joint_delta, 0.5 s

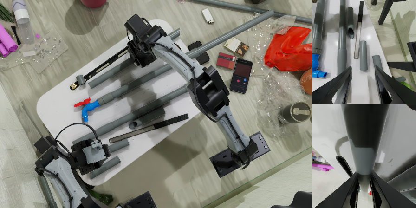R joints 14 140 118 -57 -18 100, 490 -53 22, 11 34 -94, -99 -8 -14, 26. L joints 17 96 59 -69 34 117, 238 204 77, -6 -61 -79, -100 8 1, 52. Camera 151 42 1285, 12 -7 -99, -46 -89 0

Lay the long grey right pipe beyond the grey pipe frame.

R506502486510510508474 L497501495506502496499
